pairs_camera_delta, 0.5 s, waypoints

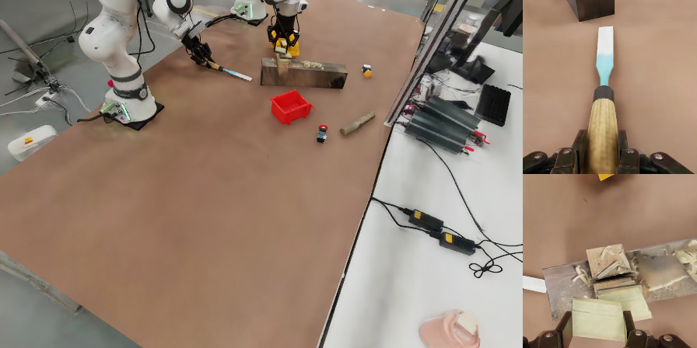R 86 -555 1281, -9 52 85, 98 18 -1, 49. L -256 -556 1452, 63 66 41, -38 72 -58, 32. Camera 870, 6 -60 -80

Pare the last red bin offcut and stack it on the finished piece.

R: position x=+19 y=-1 z=+0 rotation rx=+1.3 ry=-8.4 rz=-10.0 grip=-40 | L: position x=-2 y=+0 z=+0 grip=-32
